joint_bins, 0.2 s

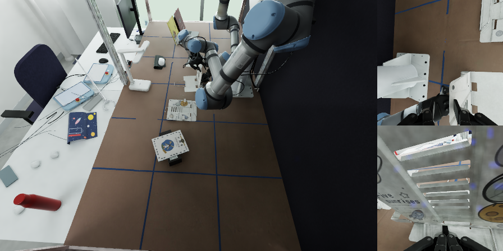R joints 1 -62 87 -41 48 69, 314 -11 18, 68 36 -64, 25 -93 -27, 0. L joints -32 -142 -97 -61 -138 -155, 302 27 192, -47 -3 -88, 88 7 -47, 41. Camera 375 1096 1008, 2 -55 -84, -100 -3 0

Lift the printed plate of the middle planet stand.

128 128 128 128 128 128 0 119 122 135 128 133 133 116
